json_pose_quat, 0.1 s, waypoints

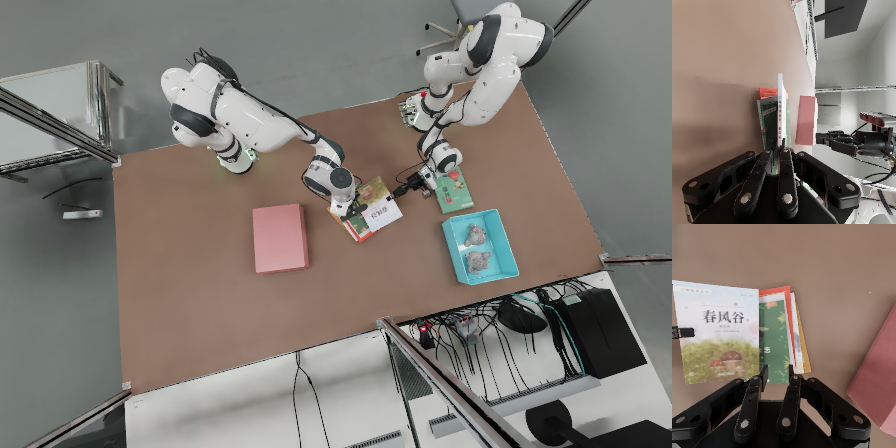R 412 -45 141, -2 10 -100, 26 -96 -10, 34. L 416 177 94, 25 -89 -38, 8 -37 93, 6. Camera 696 -162 1167, -20 5 -98, 24 97 0
{"right": {"position": [0.412, -0.045, 0.141], "rotation": [0.050, -0.990, -0.132, 0.006], "gripper": 0.034}, "left": {"position": [0.416, 0.177, 0.094], "rotation": [0.552, 0.823, 0.104, 0.085], "gripper": 0.006}}

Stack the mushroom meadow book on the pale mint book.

{"right": {"position": [0.410, -0.047, 0.148], "rotation": [0.050, -0.990, -0.134, 0.007]}, "left": {"position": [0.404, 0.253, 0.134], "rotation": [0.554, 0.821, 0.113, 0.077], "gripper": 0.000}}
